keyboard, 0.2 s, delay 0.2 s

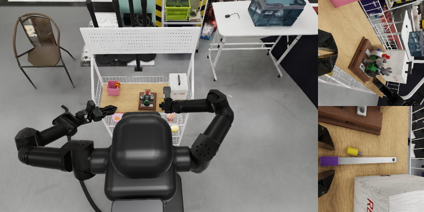R 70 1234 721, -4 84 54, 100 0 7, 36. L -279 1156 641, 74 42 53, 58 0 -81, 0. Camera 1268, 2 87 50, 100 -2 0

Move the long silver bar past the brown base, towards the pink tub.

R> x36
